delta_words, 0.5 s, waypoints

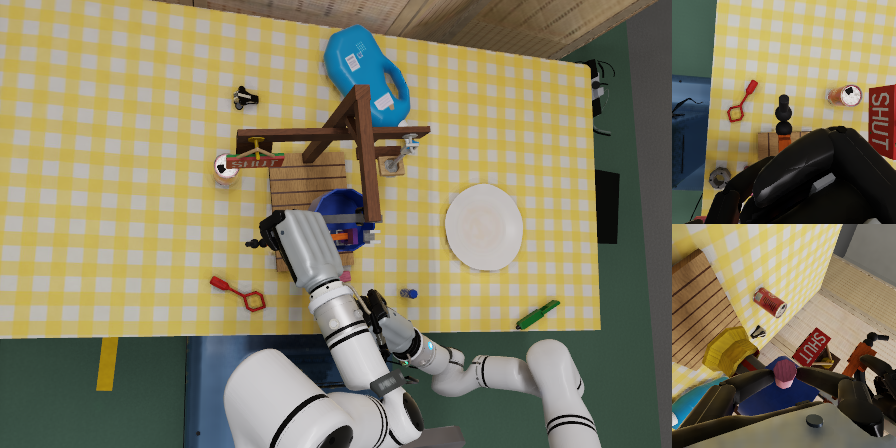R 209 801 -40, -59 44 67, -63 -77 -5, 17, tips -7 80 132, -5 121 138, -14 89 85, -32 88 81, -51 93 79. L 101 743 45, -26 96 5, -8 -7 99, 9, tips 13 79 131, 15 113 137, 20 86 84, 37 87 77, 56 94 73. Camera 1032, 25 96 10, 97 -25 0

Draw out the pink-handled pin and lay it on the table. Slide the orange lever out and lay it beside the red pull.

R right 28 down 51 near 6 tipnear 4 cw 2 tipright 9 close 17t500500500i500500500 L left 31 up 3 near 3 tipleft 1 close 9t500500500i500500500
